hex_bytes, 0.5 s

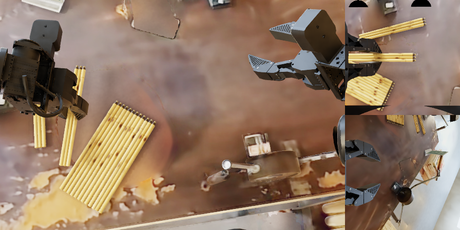R 177 709 367, -46 70 55, 63 -17 75, 62. L -224 814 266, 0 100 0, 100 0 -8, 23. Camera 857, -1 95 30, 100 1 0

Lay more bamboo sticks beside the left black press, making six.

8A96558FC99172C4D86C59C35E786B8048025A5D6F
